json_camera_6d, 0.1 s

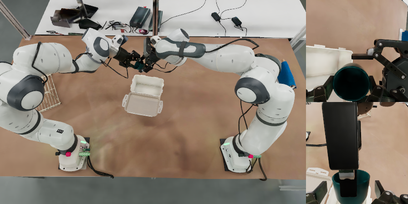R -83 -227 1113, -71 32 63, -2 -90 44, 87. L -91 -231 1105, 70 30 64, 71 -32 -63, 66. Camera 1182, 1 -44 -90
{"right": {"position": [-0.083, -0.227, 1.113], "rotation": [-0.708, -0.303, -0.638, -0.015, -0.896, 0.443], "gripper": 0.087}, "left": {"position": [-0.091, -0.231, 1.105], "rotation": [-0.016, -0.899, 0.437, 0.710, -0.318, -0.628], "gripper": 0.066}}

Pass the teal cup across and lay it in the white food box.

{"right": {"position": [-0.087, -0.229, 1.114], "rotation": [-0.707, -0.304, -0.638, -0.016, -0.896, 0.444], "gripper": 0.047}, "left": {"position": [-0.091, -0.231, 1.105], "rotation": [-0.015, -0.899, 0.438, 0.709, -0.319, -0.630], "gripper": 0.026}}
